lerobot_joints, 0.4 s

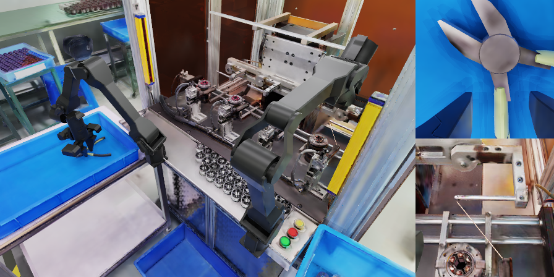R joints 0 70 74 -44 -1 -1, 355 -220 395, 76 2 -65, 2 -100 0, 86. L joints 111 128 69 -33 0 -10, -128 555 25, 0 -2 -100, 86 51 -1, 32. Camera -338 -377 785, 54 54 -65, 71 -71 0
{"right_j1.pos": 0.0, "right_j2.pos": 70.3, "right_j3.pos": 73.6, "right_j4.pos": -43.9, "right_j5.pos": -1.1, "right_j6.pos": -0.6, "right_grip.pos": 100, "left_j1.pos": 110.8, "left_j2.pos": 127.5, "left_j3.pos": 69.5, "left_j4.pos": -32.9, "left_j5.pos": -0.4, "left_j6.pos": -9.5, "left_grip.pos": 37}

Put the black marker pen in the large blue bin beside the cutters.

{"right_j1.pos": 0.0, "right_j2.pos": 70.3, "right_j3.pos": 73.6, "right_j4.pos": -43.9, "right_j5.pos": -1.1, "right_j6.pos": -0.6, "right_grip.pos": 100, "left_j1.pos": 110.0, "left_j2.pos": 119.5, "left_j3.pos": 65.4, "left_j4.pos": -33.8, "left_j5.pos": -0.3, "left_j6.pos": -0.7, "left_grip.pos": 58}
